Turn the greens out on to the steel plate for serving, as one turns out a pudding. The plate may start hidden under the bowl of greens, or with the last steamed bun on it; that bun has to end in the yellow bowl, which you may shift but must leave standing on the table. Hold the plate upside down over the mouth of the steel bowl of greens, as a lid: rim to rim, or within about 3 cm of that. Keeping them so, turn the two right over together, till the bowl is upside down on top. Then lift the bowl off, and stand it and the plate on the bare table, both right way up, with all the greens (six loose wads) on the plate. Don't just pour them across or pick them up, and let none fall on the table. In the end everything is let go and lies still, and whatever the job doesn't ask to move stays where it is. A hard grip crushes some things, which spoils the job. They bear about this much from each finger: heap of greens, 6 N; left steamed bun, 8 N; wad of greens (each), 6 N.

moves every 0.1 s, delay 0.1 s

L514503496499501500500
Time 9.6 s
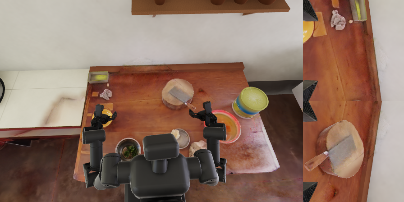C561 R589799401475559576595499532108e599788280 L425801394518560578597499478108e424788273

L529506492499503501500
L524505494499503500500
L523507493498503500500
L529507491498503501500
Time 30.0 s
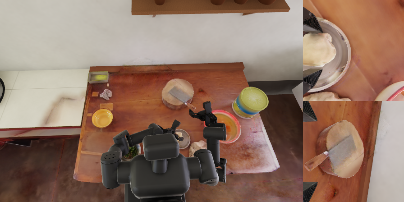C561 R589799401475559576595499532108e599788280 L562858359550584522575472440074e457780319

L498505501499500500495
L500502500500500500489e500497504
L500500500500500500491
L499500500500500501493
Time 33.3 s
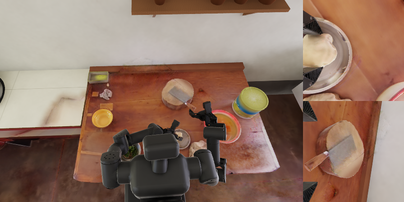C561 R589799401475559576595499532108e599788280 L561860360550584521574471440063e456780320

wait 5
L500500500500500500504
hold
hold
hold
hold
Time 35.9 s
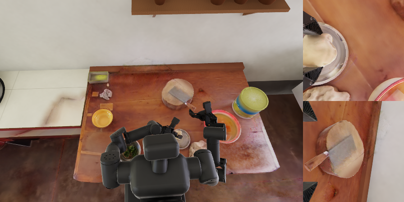C561 R589799401475559576595499532108e599788280 L559848361549584521575471440062e452778322

hold
hold
L491491504
L481484509
L473481515
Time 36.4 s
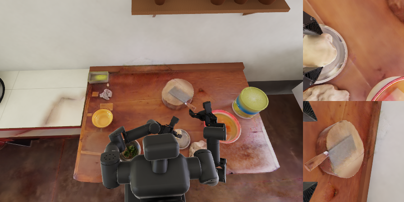C561 R589799401475559576595499532108e599788280 L557845361550584520574471440062e450777323

L471482514
L471483513
L470484512
L468486512501498500500
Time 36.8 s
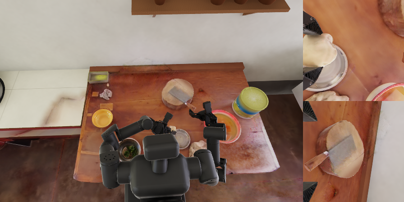C561 R589799401475559576595499532108e599788280 L545839366550584521574471440062e439774324

L468487511
L468489510500498500500
L467489510
L467490510501498500500
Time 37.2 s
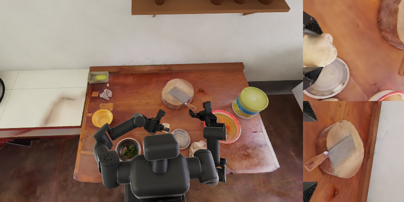C561 R589799401475559576595499532108e599788280 L531835370549585522576471442062e429770323

L467490510501497501500
L467491508
L467492509500498500500
L467492509500497501500e481495489
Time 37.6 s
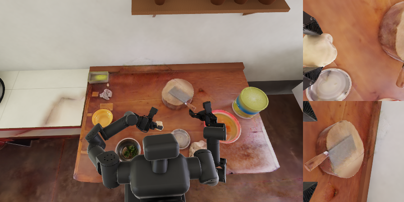C561 R589799401475559576595499532108e599788280 L517832373547585523578472444062e419767320

L466492509501497501500e482496488
L468493507500497500500
L465496507500496501500
L466495507500496501500
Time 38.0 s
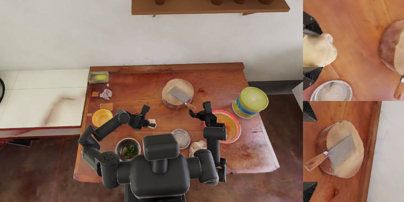C561 R589799401475559576595499532108e599788280 L503829376545586525581473448062e411764316

L466495507500497501500
L466495507500497500500
L465495508501497501500
L465496508501496502500
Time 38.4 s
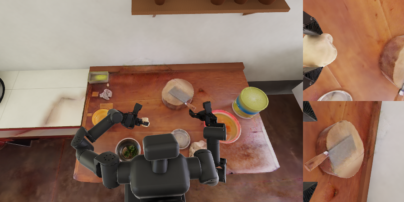C561 R589799401475559576595499532108e599788280 L489827379543586527583473452062e404759312

L466497506500496501500
L465497506500496501500
L464498507500496501500
L465499507500496501500e490495488
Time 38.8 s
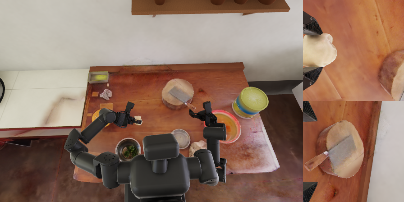C561 R589799401475559576595499532108e599788280 L475826381540587529586475456062e398754307

L463499507500496502500e491495488
L465499506500496501500
L463499507500495502500
L463500507500495502500
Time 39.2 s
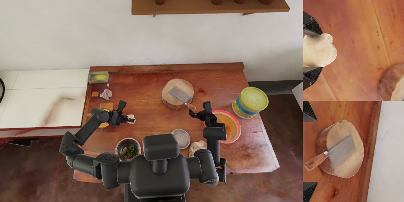C561 R589799401475559576595499532108e599788280 L461825384537587531589476461062e394751303

L464500507500495501500
L463501507500495501500
L463501507500495502500
L464501507500495502500
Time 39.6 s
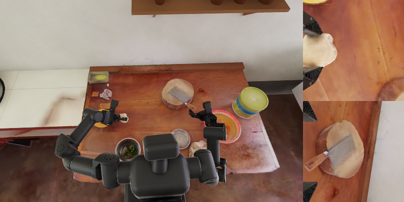C561 R589799401475559576595499532108e599788280 L446826386534588533592478467062e391747299

L465501507500495502500
L463501507501495502500
L464501507501495501500
L463503507500494502500e498500495
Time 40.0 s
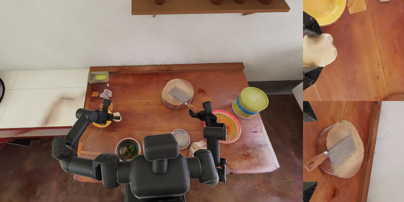C561 R589799401475559576595499532108e599788280 L432826388530589535594480472062e389744297

L463505507500494502500e500502497
L467505506500494501500
L466509505500494501500
L465511507500495501500
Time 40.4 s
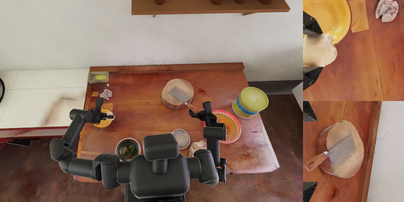C561 R589799401475559576595499532108e599788280 L418828391525589537596482480062e388744296

L465512505499495502500
L472518507500496501500
L477524508
L480527505500498501500
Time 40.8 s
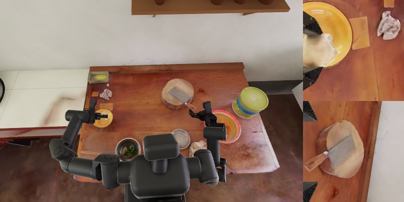C561 R589799401475559576595499532108e599788280 L406833393521590539598483486062e389745297

L488529505
L497533506
L501525502
L501522500
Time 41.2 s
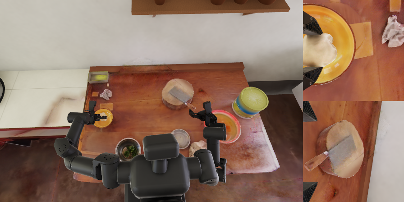C561 R589799401475559576595499532108e599788280 L401846396520590539598484487062e393751300

L500524504
L503525502
L502520501
L500513501
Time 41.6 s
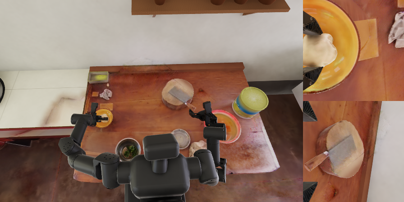C561 R589799401475559576595499532108e599788280 L401855397520590539598484487062e396755303

L500509501
L500504501500500500514
L500501500500500500514
L500499501500500500511
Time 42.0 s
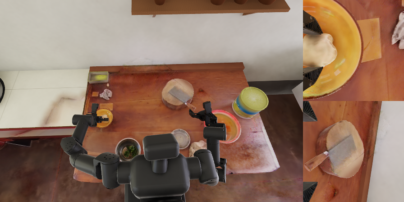C561 R589799401475559576595499532108e599788280 L401859397520590539598484488067e397756304

L500500501500500500505
hold
hold
hold
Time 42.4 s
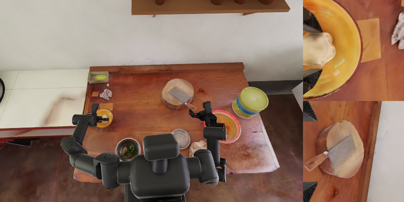C561 R589799401475559576595499532108e599788280 L401858397520590539598484488073e397756304

L500497500
L500495499
L498482498
L497471497
L496459496e486487485
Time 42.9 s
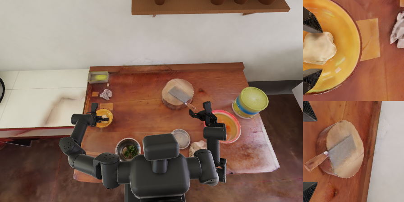C561 R589799401475559576595499532108e599788280 L401854396520590538598484488073e395754303

L497451495e486484484
L498469498
L498490500
L501501498
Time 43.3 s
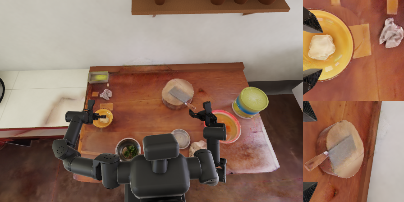C561 R589799401475559576595499532108e599788280 L400840395520590539598484488073e391749298

hold
hold
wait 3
R497506487500498497500 L501486496499500499500
R493512473501496494500 L503472492498500497500
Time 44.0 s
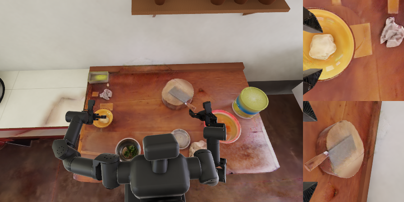C561 R588799400475559576594498533108e599788278 L401840394520590538598483488073e391749298

R495511478500497496500 L500477498
R496513477499497496500 L502482492500500499500
R494513472501496494500 L508481479498500498500
R493518466500495494500 L506478476498500498500
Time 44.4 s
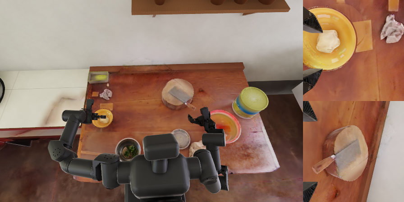C561 R586803391475560576592490538108e599787266 L403831390523590536597480488074e388744295

R492519465499495494493 L508484474498500497496
R493519465500496493493 L510489470498499497500
R492519466500496494494 L509491469498499498500
R491521465499495494489e505473458 L510495468498500498495
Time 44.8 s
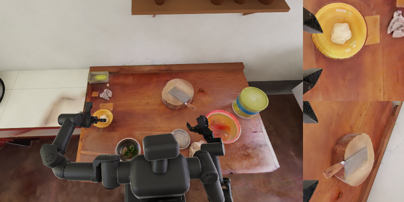C561 R584808380476560576588481543104e599782250 L406824380527590534596475490072e384737287

R492520465500495494491e508469460 L511497467498500498506
R491520465499495494494 L510499466497500498500
R492521464499495494487 L510502466497500498490
R491520465500495494489 L512503466497500497494
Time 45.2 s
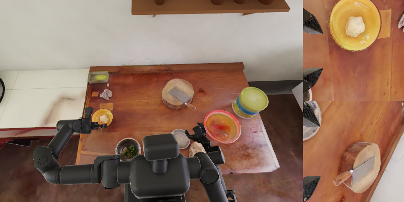C561 R580815366476561575583472549092e601770233 L411822366530590532595471491069e381723278

R492523465499495494492 L512504465497500497500
R491523466499495493483e509469481 L511505467497500497493
R492523466499494492485e511469485 L512506467496500497493
R490523466499493492489 L512506468497500497494e503477498
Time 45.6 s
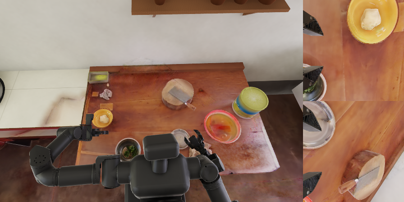C561 R578821355478562575577464553080e602759224 L416823355534589529594467492064e381713274

R492524467499493491478 L512508469497500496489e503480499
R491525467500492491481 L511511466495499495491
R491523471500493492487 L511510470496499495493
R492525471500492489481 L511511472496499495490
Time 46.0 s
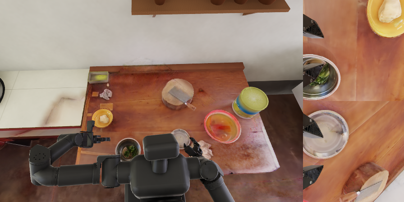C561 R574831342479564573563452561054e605749220 L421826341540588525592460495053e382705273

R491525472501490487484 L512513471495499494491
R493518480499493493488 L507509481497500496493
R494516485500493492486 L506509485497500496493
R494518485502490487489 L508511484496499495494
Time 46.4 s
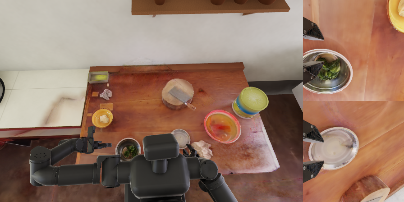C561 R572838334480567572550444566038e607746220 L425830332545587521589454498046e382705273

R495515488500494492493 L505510488497499497500
R496513492501494492500 L503510491497499496500
R497514494502491488500 L504511491496499494500
R497512494501494492500 L502509492497500497500
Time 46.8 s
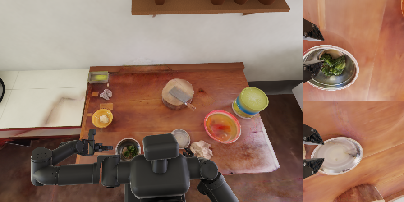C561 R571845329483568572530434569028e609747221 L429834326552584517585447501042e382708273

R497509497501494493500 L502508495497500497500
R499510497501492490500 L502509496497499495500
R498510498501493491500 L502509498497499496500
R498509499501494492500 L500507498497499497500
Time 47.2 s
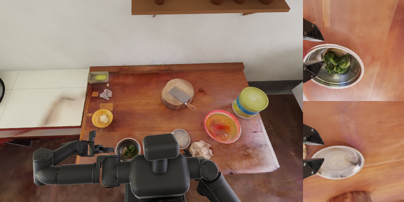C561 R570849327485568571514430570028e610749223 L430837324557581513581442505042e381714274

R499508499501493491500 L501506500498499496500
R499508500502493491500 L500507500497499496500
R499505500501496495500 L500505500498500498500
R499505500501495494500 L499504502499500497500
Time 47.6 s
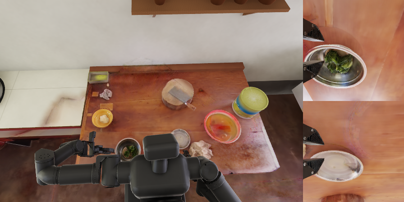C561 R569852327487569571499428569028e611751225 L431840323561579510578438508042e381719275

R500505501501493491500 L500505501498499496500
R500505500500496494500 L499505502
L499501502
hold
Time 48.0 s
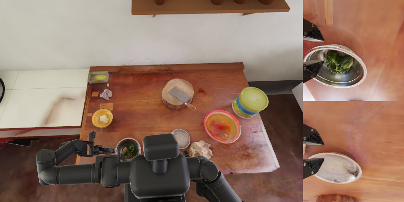C561 R569853327488569571488428568028e611753226 L431841323564577509576436510042e381722275

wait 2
R498504506 L502507505
R496507513 L504514508
R496510517 L511518507
R496512517 L513518505
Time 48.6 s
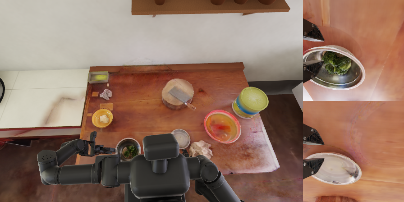C561 R569855330488569571488428568028e610756228 L433845324564576509576436510042e381727275

R497512514501500501493 L514516503500500499492
R497510512501500501493 L512515503500500500492
R498507509500500500488 L509512502500500500484
R497504507500500500491 L507508502500500500487
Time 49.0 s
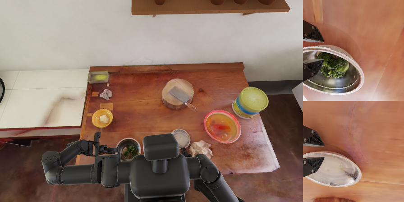C561 R568860335488569572488427568023e609761231 L437851325564576509576435510037e382734276

R498502504500500500491 L503506501500500500481
R499502502500500500495 L503504500500500500486
R499501501500500501486 L501503500500500500476
R499500501500500501487 L501501500500500500481
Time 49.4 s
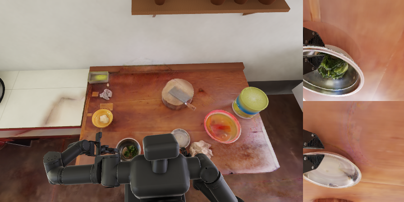C561 R567861337488569571488428568010e608763232 L439853326564576509575435510015e383737276

R499499501501500500493 L500500500500500500489
R500499501501500500493 L500500501500500500489
R500499501500500500493 L500500501500500500489
R500497501 L501497501
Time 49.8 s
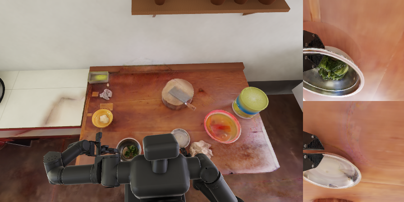C561 R567861337488569571489428568008e608763232 L439853326564576508576435511011e383737276

R500494501 L500495501
R500488500 L500487500
R500482499 L501480501
R500476499 L501476502
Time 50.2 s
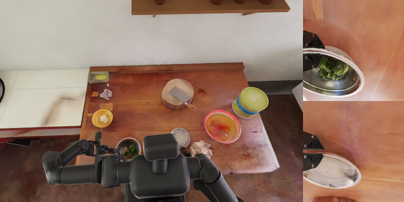C561 R567858337488569571489428568008e608762231 L439850325564576508576436511011e382734276

R501474499 L502473503
R501484499 L501483503
R501495499 L501494503
L502499501
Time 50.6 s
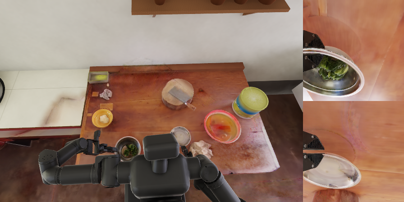C561 R567850337488569571489427568008e611757230 L439843325564577508576436511011e381727276

L502499501
L502499501
L502499501
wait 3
R501488500499498504493 L502491502
R501475500498496509493 L503483502500501500490
R503469501498494513493 L504481504
R504470500496492515493 L506482505500502500490
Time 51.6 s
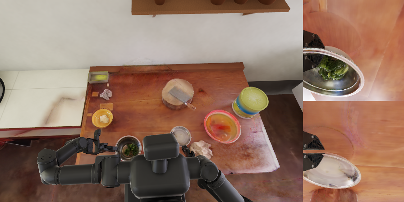C561 R567844337479569569494428570008e617751231 L440838326564576508576435510011e381725276

R506471501495492515493 L509484506
R505472502495492515493 L509485507
R505474501495492515493 L510486506500501500490
R506475501494492514493 L510487506
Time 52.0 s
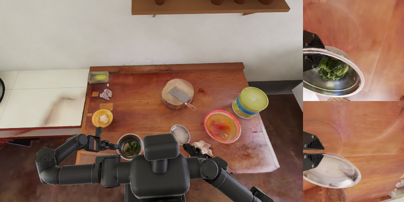C561 R567832337454566560503434575008e629737238 L444832329565576507575435509011e381723276

R506476502493493514493 L511488507500502500490
R505476502493493514493 L512488507
R505476502493493514493 L513488508
R503476502492493515493 L512489508501501500490
